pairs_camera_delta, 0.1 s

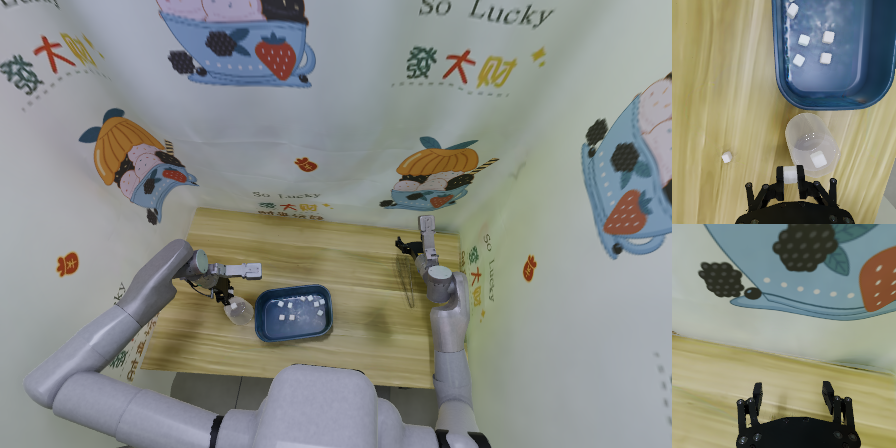R 246 51 1142, -9 -43 90, 99 -10 6, 70. L -328 209 1074, 14 43 89, 14 88 -45, 15. Camera 1181, 0 -46 -89

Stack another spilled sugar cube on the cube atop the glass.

L: position x=+4 y=+10 z=-13 rotation rx=+0.0 ry=-3.8 rz=-7.4 grip=-6
